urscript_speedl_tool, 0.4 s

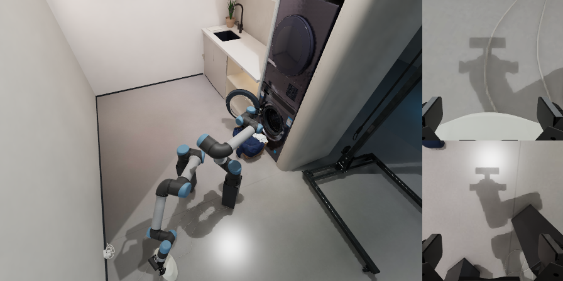R 321 1327 1265, -2 100 -3, 45 -1 -89, 85. L -419 1787 277, -34 87 -36, -72 0 69, 85. Camera 2073, 0 74 67, 100 0 0

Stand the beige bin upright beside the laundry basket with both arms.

speedl(in_tool([0.000, 0.000, 0.000, 0.00, 0.00, 0.00]), a=5) # right
rq_move(0) # right
speedl(in_tool([-0.027, 0.001, 0.046, 0.00, 0.00, 0.00]), a=5) # left
rq_move(0) # left
